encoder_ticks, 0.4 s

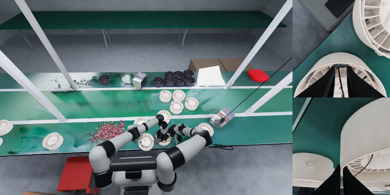R joints -71 54 -113 -80 -109 1 12, 385 -278 69, 38 32 -87, -68 74 -2, 3. L joints -38 -36 -57 -29 -68 -79 -80, 299 -190 68, -18 18 -97, 68 73 1, 17. Camera -103 -40 1174, 63 -3 -78, -3 -100 1
1240,2666,768,1135,803,2062,2181,3,1612,1640,1397,1717,1273,1151,1141,17

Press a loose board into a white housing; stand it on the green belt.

1240,2666,768,1135,803,2062,2180,0,1645,1630,1452,1729,1200,1140,1143,0
